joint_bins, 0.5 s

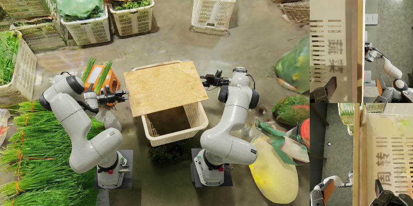R joints -22 84 -12 -59 84 72 -55, 636 -341 -3, 15 99 -1, -1 -1 -100, 76. L joints 39 62 -15 -109 -68 101 75, 509 225 -8, 21 -98 -3, 2 -2 100, 76. Camera -197 45 1205, 46 -1 -89, -2 -100 0

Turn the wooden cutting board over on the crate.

130 123 129 121 127 132 126 53 129 129 125 127 128 131 128 45
